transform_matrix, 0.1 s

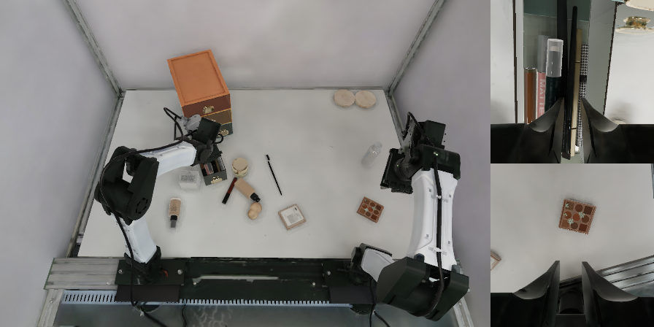R 202 -374 196, 40 -14 -91, -33 -94 0, 23. L 398 149 48, 63 6 -77, 39 -89 24, 17. Camera -171 12 940, 51 2 -86, 1 -100 -1
right matrix: 0.856 -0.328 0.400 0.202 -0.297 -0.945 -0.139 -0.374 0.424 0.000 -0.906 0.196; gripper: 0.023
left matrix: 0.669 0.388 0.634 0.398 0.454 -0.889 0.065 0.149 0.589 0.244 -0.771 0.048; gripper: 0.017

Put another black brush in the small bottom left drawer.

right matrix: 0.855 -0.328 0.401 0.202 -0.297 -0.945 -0.140 -0.374 0.425 0.000 -0.905 0.196
left matrix: 0.675 0.391 0.626 0.394 0.448 -0.891 0.073 0.152 0.587 0.231 -0.776 0.058; gripper: 0.016
